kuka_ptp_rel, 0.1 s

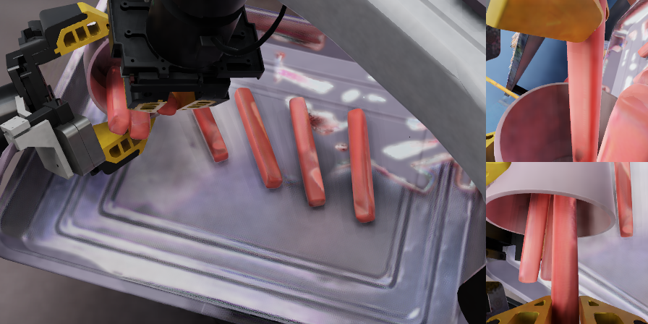R joints 43 119 125 -81 -12 32, 305 98 400, 5 33 -94, 22 -92 -31, 14. L joints 12 100 32 66 77 60, 354 144 362, 43 -90 -1, -48 -22 -85, 84. Camera -2 0 845, 48 7 -87, 3 -100 -6

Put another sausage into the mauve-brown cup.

R: PTP_REL {A1 -0.11, A2 0.46, A3 0.28, A4 0.15, A5 -0.04, A6 -0.12}
R: GRIP(11.5)
L: GRIP(73.2)
